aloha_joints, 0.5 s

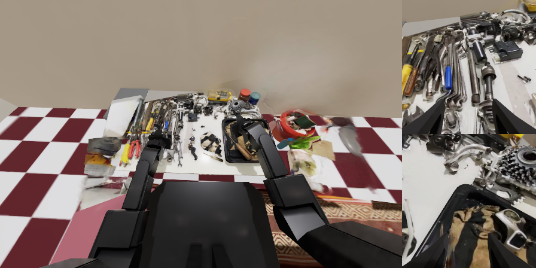R joints -7 10 11 -89 -1 16 48, 580 -161 109, 68 18 -71, 42 -89 19, 42. L joints -9 -7 -1 96 2 -5 -22, 526 216 119, 90 -8 -42, -12 -99 -8, 50. Torso joints 244. Base. Camera 217 23 636, 50 1 -87, 1 -100 -1
[-0.155, -0.124, -0.021, 1.683, 0.038, -0.084, -0.386, 0.50, -0.128, 0.177, 0.187, -1.554, -0.025, 0.274, 0.832, 0.42, 0.244, 0.000, 0.000, 0.000]

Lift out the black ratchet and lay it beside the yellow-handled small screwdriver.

[-0.275, -0.124, -0.047, 1.736, 0.041, -0.113, -0.215, 0.50, -0.194, 0.183, 0.288, -1.551, -0.082, 0.431, 0.947, 0.42, 0.244, 0.000, 0.000, 0.000]
